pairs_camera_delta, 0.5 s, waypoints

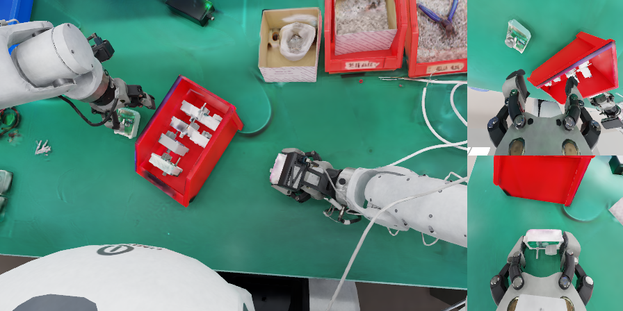R 103 32 829, -75 -18 63, 33 -93 13, 71. L -213 -96 812, 26 22 94, 92 -33 -18, 75. Camera 850, -23 -22 -95

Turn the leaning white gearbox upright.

R: position x=-2 y=-1 z=+0 rotation rx=+0.1 ry=-0.1 rz=-0.1 grip=-41 | L: position x=-53 y=-22 z=+37 rotation rx=+1.5 ry=+3.1 rz=+19.9 grip=+1
